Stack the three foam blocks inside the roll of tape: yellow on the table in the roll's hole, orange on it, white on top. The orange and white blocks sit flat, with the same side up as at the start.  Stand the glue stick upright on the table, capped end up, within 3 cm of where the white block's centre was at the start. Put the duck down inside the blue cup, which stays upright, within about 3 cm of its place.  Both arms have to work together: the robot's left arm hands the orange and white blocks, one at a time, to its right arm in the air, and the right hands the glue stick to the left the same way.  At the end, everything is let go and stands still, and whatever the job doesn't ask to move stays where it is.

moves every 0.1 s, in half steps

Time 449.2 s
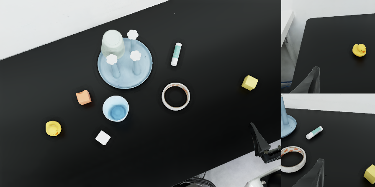C576 R575643274471536589594491534101 L436644213465534587594508534100

R502498501496500494500 L503486503490504502500
R503498503492500488500 L505472509481508505500
R506496507487498479495 L507452520470516509495
R507492509483498473495 L511440531464522508495
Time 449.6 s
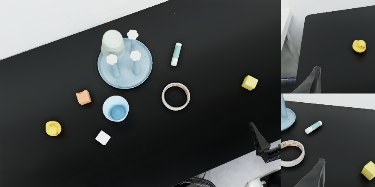C576 R575643274473542587593487535098 L437640214468543584595514528097

R507492514481498472492 L511440544459526509492
R510494517480498470494 L508444551459528509492
R508498521479496469493 L505454563459532509492
R509498524479494469495 L507460570462536508494
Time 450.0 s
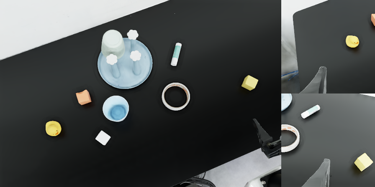C576 R576643277478556580589478539089 L438630223478561577597524509087

R510500526478492471494 L507470579465538505493
R510502526479492473500 L509476585469536502495
R507502520484494482500 L506486561478526501500
R504506521485492485495 L507494564479526498495
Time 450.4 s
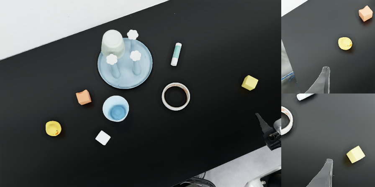C576 R578643280484566573584470546083 L438626235489572568596526488080

R505508524482492486495 L509500571477530497495
R504506521484492487500 L508500567481528498500
R504508526483492488495 L507504569483530499495
R505512528481492488495 L510512574484532497495
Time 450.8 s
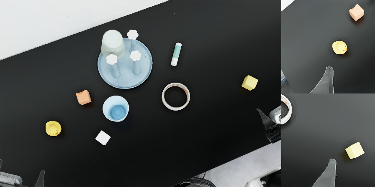C576 R578644284487574566579468552077 L437628246499580560593523471074

R506512527481492488500 L511512570485530496500
R506514527481492488495 L512520573485532496495
R507518529481492489495 L513524575485534494495
R509518530481492489500 L513526571487532494500
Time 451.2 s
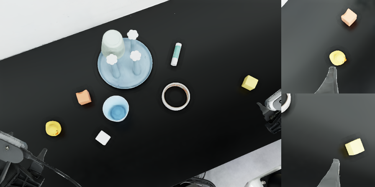C576 R579646288489581557574469559072 L437631258510585552587518454069

R509522530482490492495 L516532570490534493495
R511524531481490494495 L517538571490534493500
R509526530481490494500 L517540571491534492500
R511528531481488494495 L518546569491534492500
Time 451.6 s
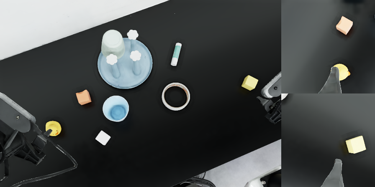C576 R581651293490588547569472567066 L438638270521587544578513438065

R511534531478488495495 L520550565493536491500
R513534532480488496500 L522554564493536491500
R513538532479488498495 L524558560496536489495
R513540530479488498495 L525562559497534488495
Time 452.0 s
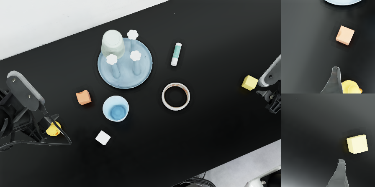C576 R583656298489593536563478574060 L439648281532587537566508425062

R514542528478488499500 L526564555497534486494
R510530517485492500500 L523542538498526488500
R510534517487490501495 L525544533498526488494
R514540519486490503495 L527552533500528489495
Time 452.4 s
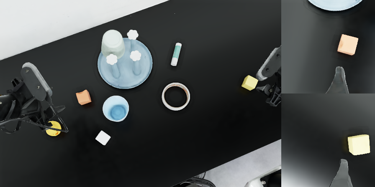C576 R584662302488595527559484580056 L441658288541586531555504417054

R515546522483488504500 L527562538501530487500
R513536516486492503500 L525550528500524489500
R510534513488492503495 L526542520501522487495
R509532508489494504495 L525534517503520488495
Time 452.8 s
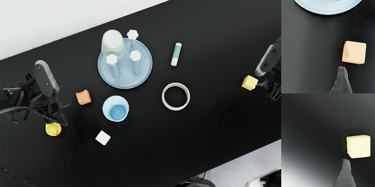C576 R586668305486597520554490583051 L443667293548584526545502411050

R508530508489494504500 L524532515502518490500
R508526508489496504500 L521530511502516490500
R507520505492496503500 L520524509499514491500
R506518502494498504500 L521516507501512492500
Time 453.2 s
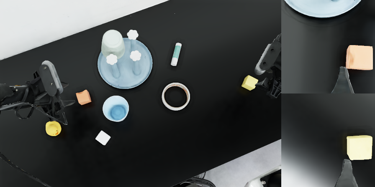C576 R588672307485598516552494585050 L444673295552582523539502408049

R504516502494498504500 L519512506501510492500
R504514502494498504500 L520510504501510492500
R504514502494498504500 L517510505501510494500
R504514502495498502500 L518510503499510493500
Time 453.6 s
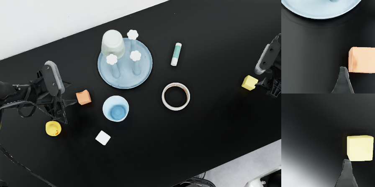C576 R588674307484598514551496586050 L445676296554581522535502407049

R502512501 L516508503499508493500
R503506499 L515502500499506493500
R503504499 L516498498500504496500
L513494499
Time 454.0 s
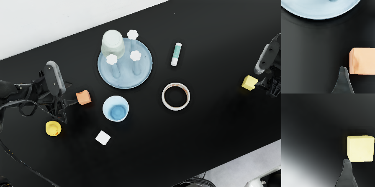C576 R588675308484598513550497586050 L446677297555581521534501406049

L513494499
L513494499
L513494499
L512494498
L512494498
L512494498
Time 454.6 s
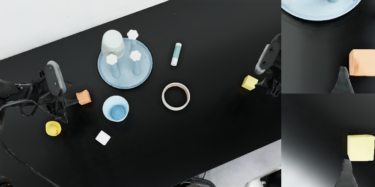C576 R589675307483598512550498586050 L446677297555580521534501406049

L510496498
L510496498
L510496498
L510496498
L508496497
L508496497
L505498498
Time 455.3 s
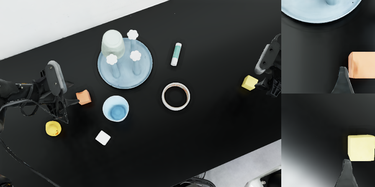C576 R588675307483598512550498586050 L447677297556580521533501406049

L503498497
L503498497
L503498499
L503498499
L503498497
L503498499
hold
L503498499
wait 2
R497516501 L505512498
R494530504499498502500 L507526499
R493544506 L508540497501502498500
R493548506 L505550498
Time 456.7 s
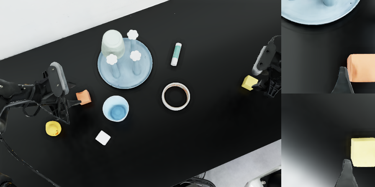C576 R588680308481598511550500587050 L448679297558579520532501405049

R494544504 L503548499
R494532499 L500536500
R494526498 L499530502
R494524498 L499526502
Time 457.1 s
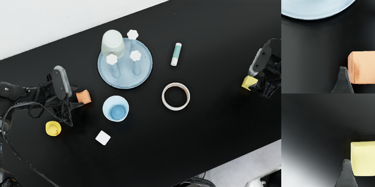C576 R588685309481598511551500586050 L449684296558579520531501405049

R493524497 L499526502
R493524497 L500526500
R493522497 L498526499
R494522498 L498526499
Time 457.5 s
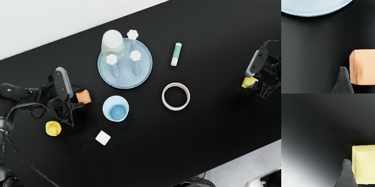C576 R587688309481598511551500586050 L449687296558579520531501405049

R495518496 L498524499
R495512496 L498520499
R496508494 L498514499
R494506493 L498512499
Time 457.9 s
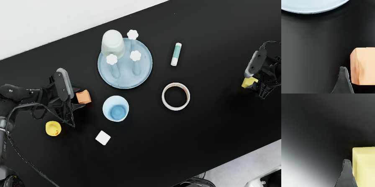C576 R587689309481598512551499586050 L449688296558579520531502405049

R496506494 L498510499
R496504494 L498508499
R496504494 L498508499
R496504494 L500508500
R496504494 L500506500
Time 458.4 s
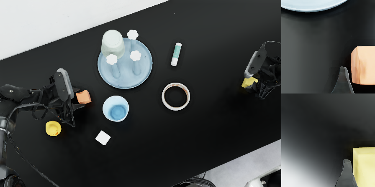C576 R587689309481598512551499586050 L448689296557579521532501405049

R496504494 L500504500
R496504494 L500504500
R497502497 L500504500
hold
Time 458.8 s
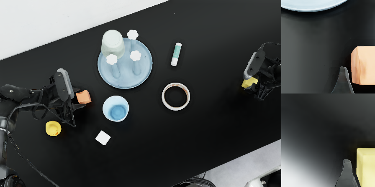C576 R587690308482598511550499587050 L449689296557579521532501405049

L500504500
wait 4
R500500500501498498495 L498502499500500500495
R500498500501498498495 L498502499500500500495
R502500501501500498492 L498500499500500500492
R502498501500500500492 L500500500500500500492
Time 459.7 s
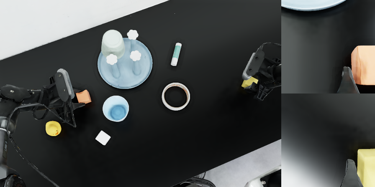C576 R586690308482598511550499587042 L449690296557579520532501405040

R502498501500500500492 L500500500500500500492
R502498501500500500492 L500500500500500500492
R502498501501500498492 L500500500500500500492
R502498501501500498492 L498500499500500500492
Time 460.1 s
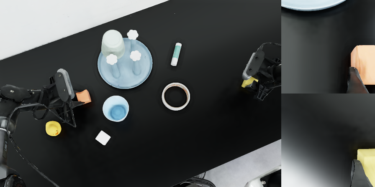C576 R586690308482598511550499587030 L449690296557579520532501405029

R502498501500500500492 L498500499500500500492
R502498501500500500492 L500500500500500500492
R502498501500500500492 L500500500500500500492
R504498502500500500495 L500500500500500500495
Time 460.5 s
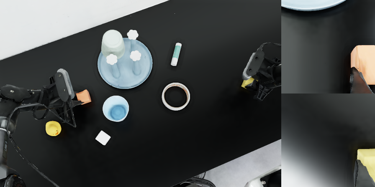C576 R586690308482598511550499587026 L449690296557579520532501405025

R504498502501500498495 L498500499500500500495
R501480503500498500506 L498480499500502500506
R501460503 L498460499
R488440503 L506428496
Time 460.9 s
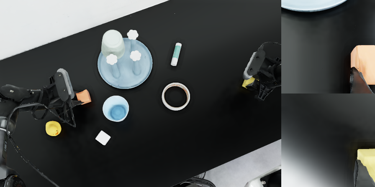C576 R586687308482598511549499587026 L449688296558579520532501405025

R472426505499502497500 L511398494
R453444508499504497500 L529394489503502499500
R440466509498508495500 L544406480503500497500
R438484508498508495500 L552424475
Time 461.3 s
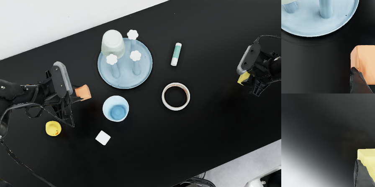C576 R578680309483598511551499586026 L453673295558579522532503405025

R434488506498510495500 L561438470500500496500
R433490508499510497500 L565444469500498496500
R431492507501510498500 L566450468500496496500
R428494506503510499500 L568456464498494495500
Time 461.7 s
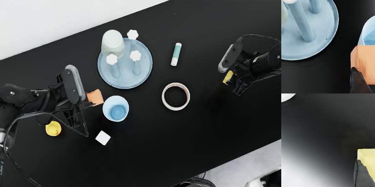C576 R566680308485598510555500584026 L464665289560578521531501405025

R426496501503510499500 L568458459498494495500
R428498501503510497500 L566462459498494495500
R426496501503510497500 L564464453496494494500
R423496497504510500500 L561466450496494494500
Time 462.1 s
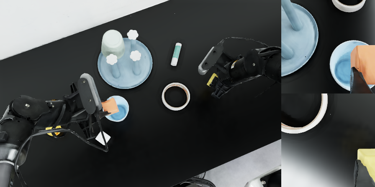C576 R553680306487599510559500581026 L475660281561576520533498406025

R422496495506510501500 L558468447496494494500
R421496490506510502500 L557470444496494494500
R422494488506510502500 L554472440496494494500
R427494488505510504500 L549476443497494497500
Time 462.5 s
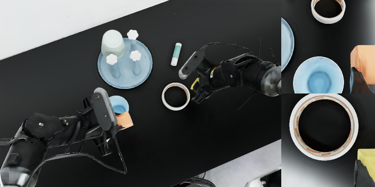C576 R541680302487598511562500578026 L485657271563575519535494407025

R448494495506508502500 L533482460
R456494496506506502500 L525484467499496497500
R462494497506504502500 L520486469
R464494498505504504500 L520488469497496497500
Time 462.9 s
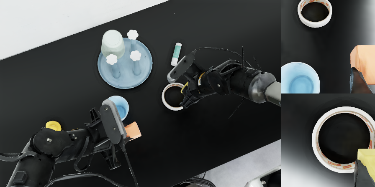C576 R534680299486598512565500576026 L489655265564575518536492407025

R466494498505504504500 L516488472
R471494501506504502500 L514490478
R474492504 L510490482500496500500
R478492506 L510490487
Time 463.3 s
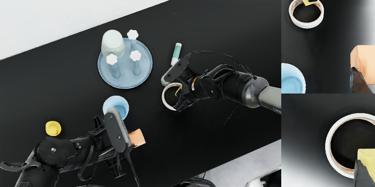C576 R529680297485598513566500575026 L492655261564575518537491408025

R480494507 L508490486501496498500
R481494505504502502500 L508492486
R481494505 L507492488499498497500
R486494507 L505492493
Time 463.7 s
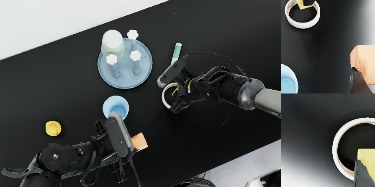C576 R527680296485598514567500574026 L493654258564574518538490408025

R492494509 L503492497
R495494511 L501492498
R495494511 L501492498
R495494511 L500492500
R495494511 L500492500
R495494511 L500492500
R495494511 L500492500
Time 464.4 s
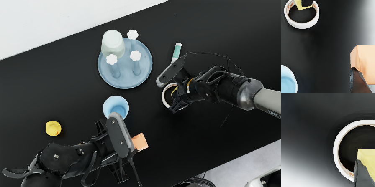C576 R526679296485598514567499574026 L493654258564574518538490408025

R497496507 L500492500
R498498504 L501494498
L501496498
hold
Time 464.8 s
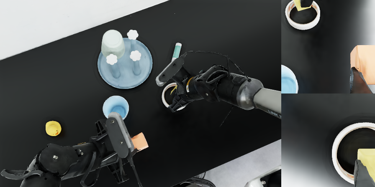C576 R526679297485598515567499574026 L493653258564574519538490408025

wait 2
R499512502
R499524502
R499532502
R499534502
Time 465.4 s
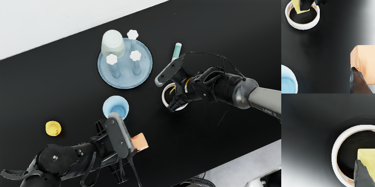C576 R526682298485598516567499574026 L493653258564574519538490408025

R501532498499500502500
R504524495
R504522495
R504520495
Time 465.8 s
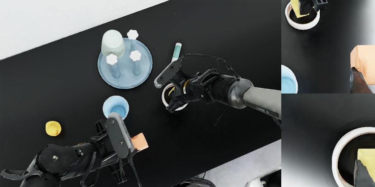C576 R525686298484597516567499575026 L493653258564574519538490408025

R504522495
R505522493
R505522493
R505516493
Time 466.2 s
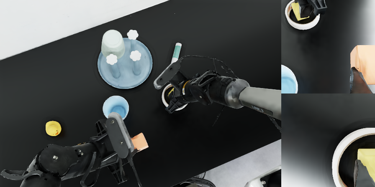C576 R525689298484597516567499575026 L493653258564574519538490408025

R507510494
R505506493
R504504495
R505504493
R506504496
R506504496
R504504495
R505504493
R505504493
R504504495
R504504495
R506504496
R506504496
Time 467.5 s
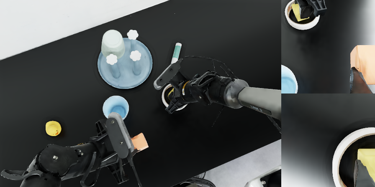C576 R525689298484597516566499575026 L493653258564574519538490408025

R504504495498502499517
R504504495498502499517
R504504495498502499511
R506504496
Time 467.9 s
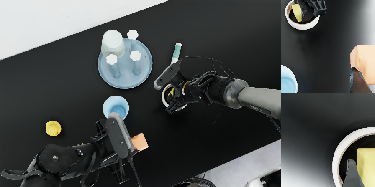C576 R525690298484597516567499575042 L493653258564574519538490408025

R506502496
R506502496
R507482494
R508462492
R508436482496494500500
R505420474493484501500
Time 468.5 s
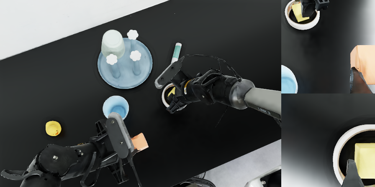C576 R526684297484598515566499575042 L493653258564574519538490408025

R497426462490470502500
R487438453489462506500
R480450450487458510500
R475454448486456512500
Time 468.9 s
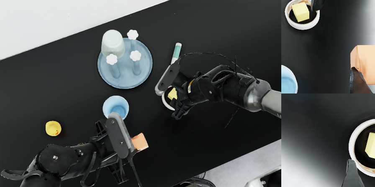C576 R524674290480598506549505587042 L493653258564574519538490408025

R470452448489456515505
R468450449490456518505
R468448449491456520500
R467448451491458522500
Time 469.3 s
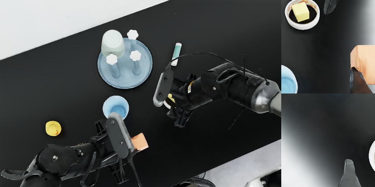C576 R519668284471596495527513596046 L493653258564574519538490408025

R466446448492458525500
R465444450493458525500
R465440450497458527500
R467438451496458529500
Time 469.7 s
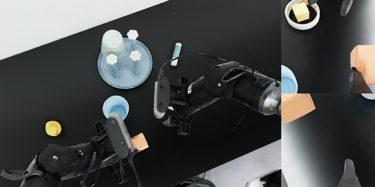C576 R514660277462591485503517599046 L493653258564574519538490408025

R467438451497460532500
R467436451497460532500
R468434453501462533500
R470432454501462533500
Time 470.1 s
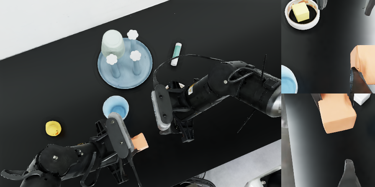C576 R509652271452585476480515597046 L493653258564574519538490408025

R470432454502462536505
R471430455502462536505
R480448465502474527500
R488466477499486517500
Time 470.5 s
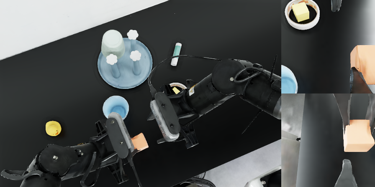C576 R506644266445578469462509592050 L493653258564574519538490408025

R495480487498494510500
R496486489498496506500
R498486490498498506500
R498488490
R498488490
R499488491
R499488491
R499488491
R499488491
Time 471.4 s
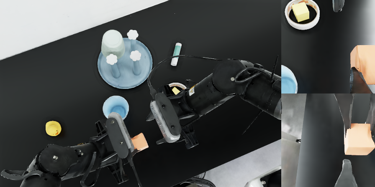C576 R505644265444577469461508592050 L493653258565574519538490408025

R499488491
R499492491
R501496494
R502500496
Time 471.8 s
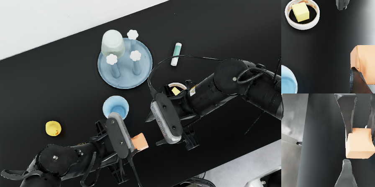C576 R505642265443575468460508591050 L493653258565574519538490408025

R502502496
R502502496
hold
R494510493
R488518488
R482526486
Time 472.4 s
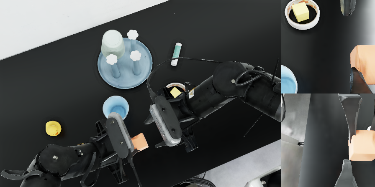C576 R504643263443575467459509591050 L493653258565574519538490408025

R479532489
R480534491
R485526496
R488524497
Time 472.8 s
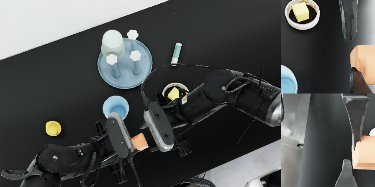C576 R501646261442575467459508591050 L493653258565574519538490408025

R488522497
R488524497
R488524497
R488524497
